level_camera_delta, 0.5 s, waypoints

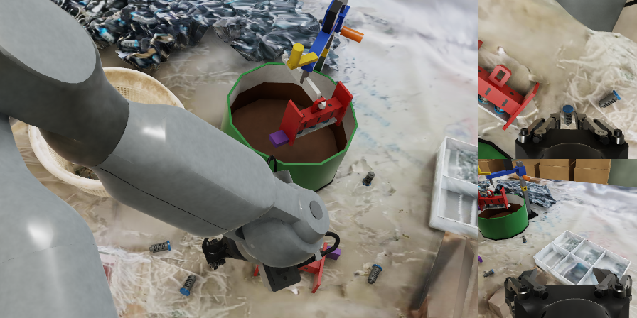R 631 634 345, -36 59 72, 90 1 43, 89. L 87 839 385, -13 96 26, -90 -1 -44, 23. Camera 851, 12 82 56, 99 -14 0

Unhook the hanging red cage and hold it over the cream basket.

L501482500500500500501
